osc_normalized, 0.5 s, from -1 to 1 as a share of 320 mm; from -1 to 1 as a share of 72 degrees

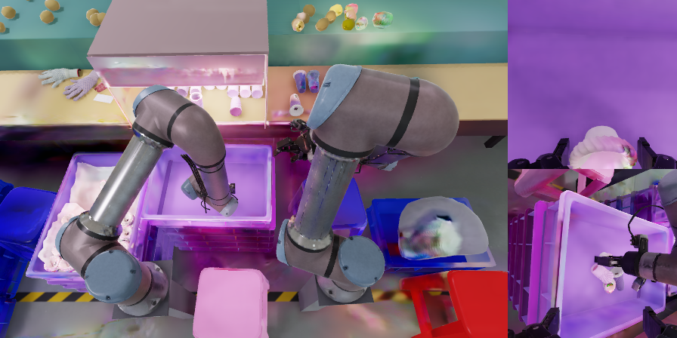R 458 -174 1, 8 63 -77, 0 77 63, 87. L 442 100 -280, 0 0 -100, 6 100 0, 73. Camera -150 -45 937, 51 -1 -86, -6 -100 -2

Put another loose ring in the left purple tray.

[0.000, 0.000, 0.000, 0.000, 0.000, 0.000, -1.00, 0.002, 0.004, 0.119, 0.000, 0.000, 0.000, 0.64]
